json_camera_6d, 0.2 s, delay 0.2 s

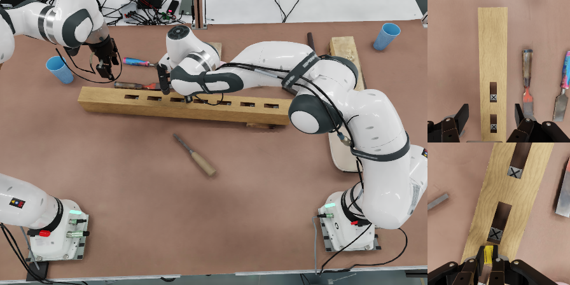R -108 -180 1154, -1 43 90, -24 -88 41, 16. L -375 -268 1046, 0 43 90, 8 -90 43, 70. Camera 1073, 1 -43 -90
{"right": {"position": [-0.108, -0.180, 1.154], "rotation": [-0.971, 0.211, -0.110, -0.238, -0.879, 0.414], "gripper": 0.016}, "left": {"position": [-0.375, -0.268, 1.046], "rotation": [-0.996, -0.076, 0.036, 0.084, -0.900, 0.428], "gripper": 0.070}}

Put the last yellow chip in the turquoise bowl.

{"right": {"position": [-0.107, -0.181, 1.152], "rotation": [-0.973, 0.208, -0.098, -0.230, -0.880, 0.415], "gripper": 0.000}, "left": {"position": [-0.375, -0.268, 1.046], "rotation": [-0.997, -0.075, 0.035, 0.083, -0.901, 0.426], "gripper": 0.069}}
